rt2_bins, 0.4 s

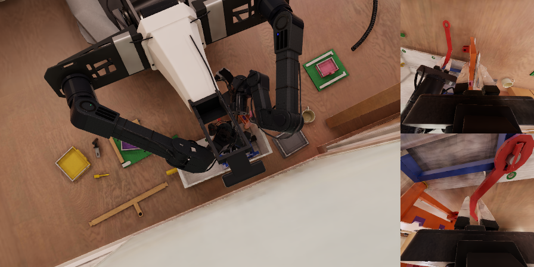R 144 63 56, -24 8 -97, -25 -97 -2, 14. L 79 150 153, 1 0 -100, -18 98 -1, 17. Camera 328 -115 1494, -13 6 -99, 42 91 0

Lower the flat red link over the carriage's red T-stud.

0 134 133 129 129 128 99 255 128 128 128 128 128 128 246
